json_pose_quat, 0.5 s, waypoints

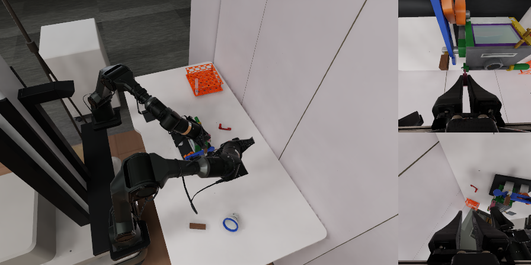R 444 -173 226, 46 69 -57, -86 18 -47, 21. L 385 -58 153, 65 1 -76, -2 100 0, 9. Camera 134 -627 959, 22 58 -78, 93 -36 0
{"right": {"position": [0.444, -0.173, 0.226], "rotation": [0.457, -0.633, 0.619, 0.087], "gripper": 0.021}, "left": {"position": [0.385, -0.058, 0.153], "rotation": [0.348, -0.008, 0.938, 0.003], "gripper": 0.009}}

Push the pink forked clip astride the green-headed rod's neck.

{"right": {"rotation": [0.457, -0.632, 0.620, 0.087]}, "left": {"position": [0.384, -0.058, 0.144], "rotation": [0.349, -0.010, 0.937, 0.002], "gripper": 0.000}}
